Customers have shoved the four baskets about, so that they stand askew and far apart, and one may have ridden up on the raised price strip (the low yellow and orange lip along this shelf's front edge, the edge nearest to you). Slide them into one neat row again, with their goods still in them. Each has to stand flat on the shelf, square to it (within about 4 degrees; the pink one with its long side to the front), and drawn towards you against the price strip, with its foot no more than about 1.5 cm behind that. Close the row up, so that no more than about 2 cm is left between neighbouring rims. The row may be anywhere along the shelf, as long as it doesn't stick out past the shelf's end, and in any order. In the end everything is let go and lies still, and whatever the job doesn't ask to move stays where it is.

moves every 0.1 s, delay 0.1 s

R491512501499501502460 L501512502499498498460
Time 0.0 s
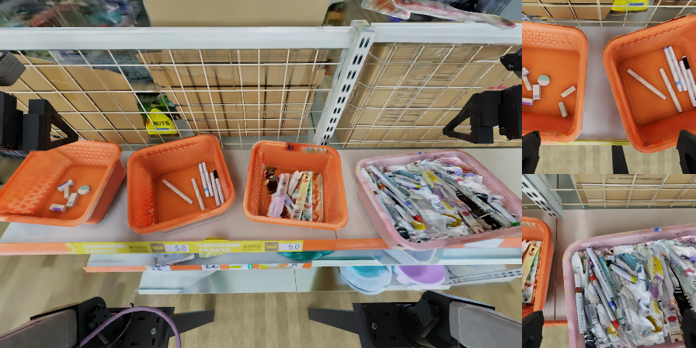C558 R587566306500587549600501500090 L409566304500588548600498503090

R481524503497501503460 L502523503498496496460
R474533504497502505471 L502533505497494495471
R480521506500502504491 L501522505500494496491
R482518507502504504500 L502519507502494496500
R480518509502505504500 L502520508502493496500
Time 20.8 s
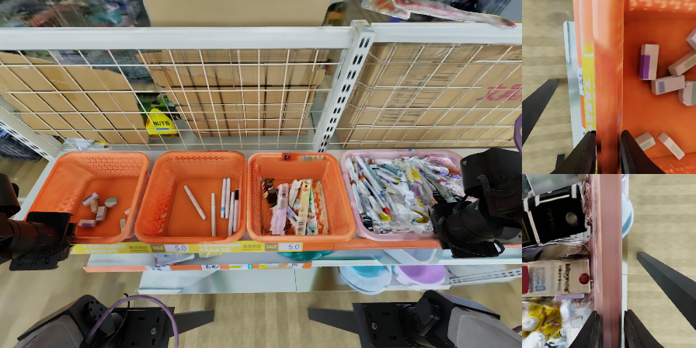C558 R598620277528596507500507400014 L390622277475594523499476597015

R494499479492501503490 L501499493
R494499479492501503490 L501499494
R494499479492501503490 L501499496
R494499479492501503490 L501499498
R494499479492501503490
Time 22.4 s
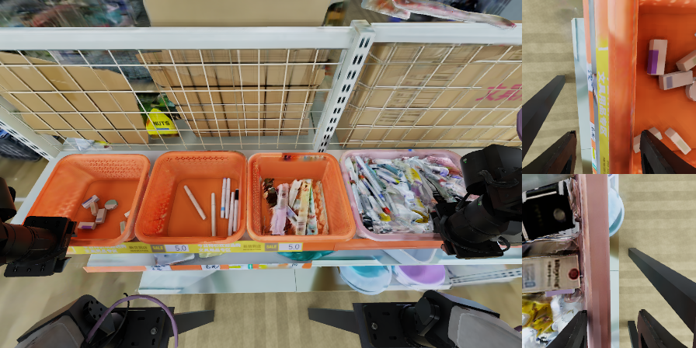C558 R598617276526597501499502400032 L391619273476595520499479598041

R499430495497500500500 L500429487
R497456487494500501500 L506458486497502497500
R497480484492500502500 L509484489496502495500
R497499484490501502500 L510503494496503495500
R498501490493500501500 L506504498498502496500
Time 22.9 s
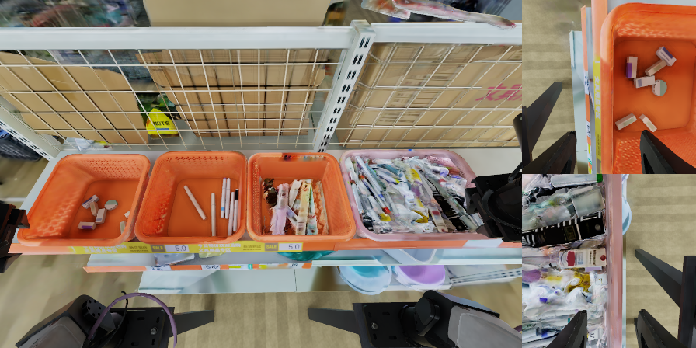C558 R598597277526596503499504400032 L390598270473594521498478598041

R499500496495500501500 L503502502
L501501504
L500500504
R501498501 L500499504
R501498501 L499499503
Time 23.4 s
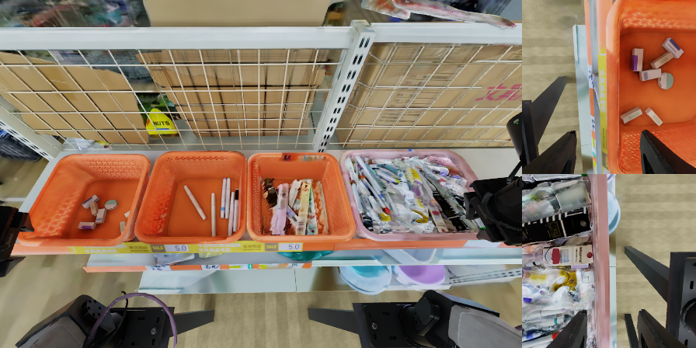C558 R598597276525597499499499400032 L391598269475595521499478598042

L498499503
L498499502
L498498502
L498498502
L499498501
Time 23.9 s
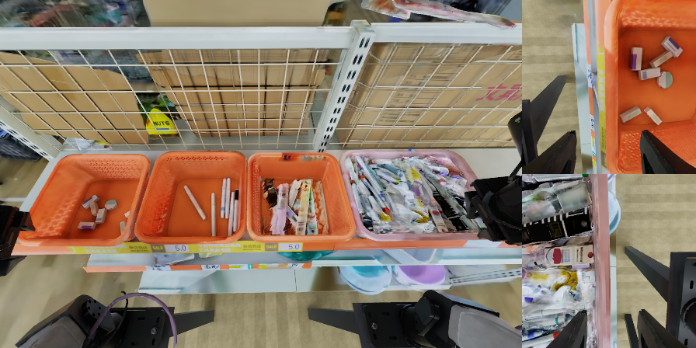C558 R598597276525597499499499400032 L391598270476595521499478598042

L499498501
hold
hold
hold
hold
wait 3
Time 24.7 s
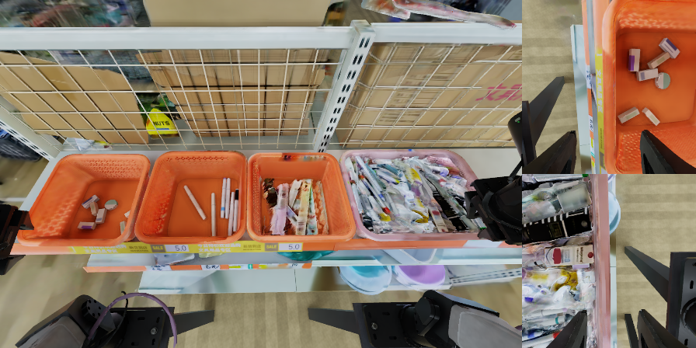C558 R598597276525597499499499400032 L391598270475594522499477597042

hold
hold
hold
hold
hold
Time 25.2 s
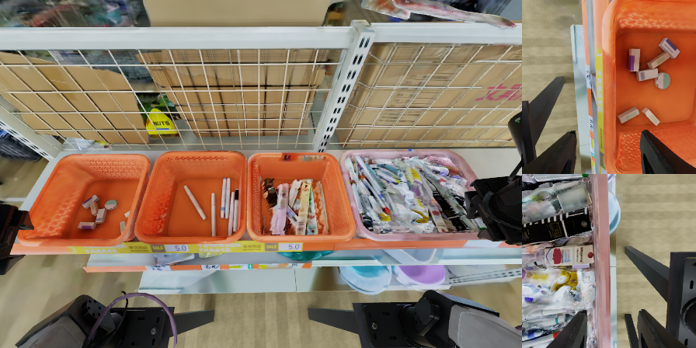C558 R598597276525597499499499400032 L391598270475594522499477597042

done
